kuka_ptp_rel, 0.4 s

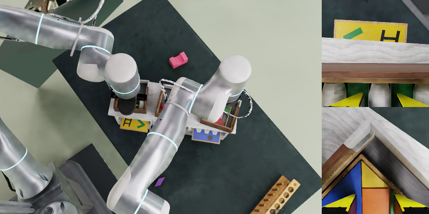R joints 43 -69 -35 58 -11 10 -52, 790 -135 182, 0 0 -100, 98 -18 0, 36. L joints -21 -35 3 99 45 21 86, 514 104 178, 0 0 -100, -75 66 -1, 27. Camera 362 -313 1533, 17 23 -96, 81 -59 0

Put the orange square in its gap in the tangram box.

R: PTP_REL {A1 0.11, A2 0.15, A3 0.05, A4 -0.52, A5 -0.04, A6 -0.66, A7 -0.07}
R: GRIP(33.7)
L: PTP_REL {A1 -0.32, A2 0.24, A3 -0.29, A4 -0.37, A5 -0.25, A6 -0.77, A7 0.08}
L: GRIP(24.3)
